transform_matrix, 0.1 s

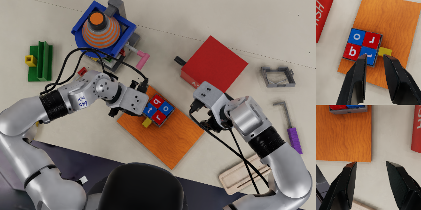R 268 -117 86, 0 35 -94, 86 -48 -18, 39. L 259 51 86, -6 -64 -77, -97 21 -11, 21. Camera 85 -28 911, 23 5 -97, 21 -98 0
right matrix: 0.511 0.859 -0.003 0.268 0.804 -0.477 0.354 -0.117 0.303 -0.183 -0.935 0.086; gripper: 0.039
left matrix: -0.232 -0.971 -0.056 0.259 -0.742 0.214 -0.635 0.051 0.629 -0.105 -0.770 0.086; gripper: 0.021

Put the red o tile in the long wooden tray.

right matrix: 0.512 0.859 -0.004 0.268 0.804 -0.478 0.354 -0.117 0.302 -0.184 -0.935 0.086
left matrix: -0.239 -0.971 0.027 0.249 -0.624 0.132 -0.770 0.043 0.744 -0.201 -0.638 0.096
